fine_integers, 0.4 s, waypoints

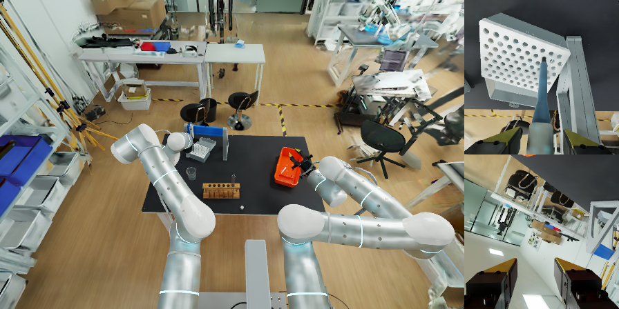R 731 -328 303, 91 40 -11, -41 84 -37, 40. L 942 323 177, 70 -5 -72, 6 100 -1, 39. Camera -80 48 1269, 63 -1 -77, 1 -100 2
73147,-32787,30259,-6463,15544,230,3994,94151,32347,17651,644,23681,-425,3905

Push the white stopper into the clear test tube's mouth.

73140,-32802,30253,-6464,15534,218,4000,92283,32403,19388,668,23684,-426,4012
